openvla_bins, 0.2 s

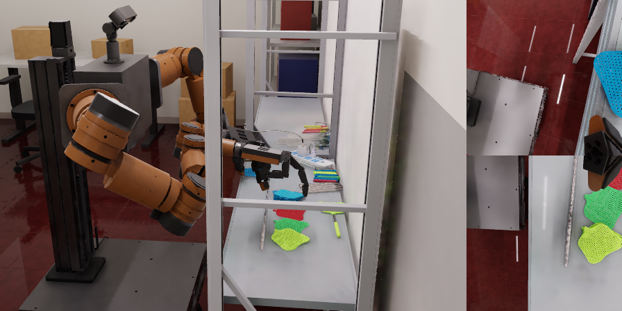R 141 110 1758, 0 94 35, -70 -25 67, 112, tips -94 -58 161, -150 -177 146, -125 -198 142, -37 -90 43, -19 -109 34. L 63 60 2245, -14 96 25, 63 -11 77, 98, tips -93 62 158, -139 167 148, -115 188 146, -37 90 42, -19 109 34. Camera 851, 0 -94 -34

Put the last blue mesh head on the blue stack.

128 128 128 128 128 128 189 128 128 128 128 128 128 128 128 128 128 128 128 128 128 128 122 127 127 128 122 126 164 128 128 128 128 128 128 128 128 128 128 128 128 128 128 128
